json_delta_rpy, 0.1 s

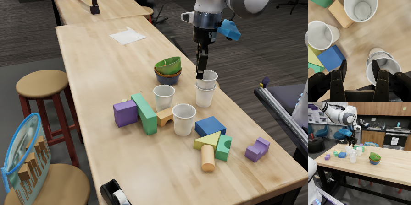R 484 -31 167, 6 8 -99, -28 -96 -10, 51. Camera 789 771 653, -14 -80 -59, -98 18 0

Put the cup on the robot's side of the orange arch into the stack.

{"arm": {"position": {"x": 8.1, "y": 9.8, "z": -1.0}, "rotation": {"roll": 0.0, "pitch": 0.1, "yaw": -0.4}}}
